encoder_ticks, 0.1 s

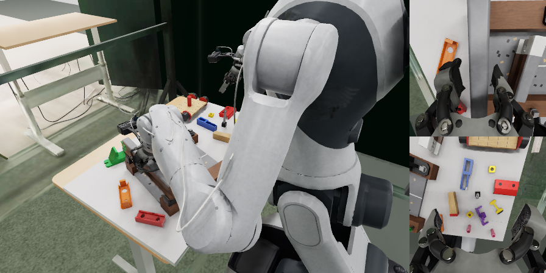R joints -77 -43 73 -129 -55 31 86, 375 -245 200, 45 6 -89, 14 -99 0, 121. L joints 82 -53 -67 -113 56 16 -64, 401 231 111, 48 -13 -87, -26 -97 -1, 47. Camera -114 660 698, 44 -67 -60, -83 -55 0
1172,1553,2884,575,1427,2400,3031,121,2980,1450,1284,758,2687,2226,1322,47

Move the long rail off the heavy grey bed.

1172,1553,2884,575,1427,2400,3031,121,2978,1448,1286,760,2689,2225,1324,42
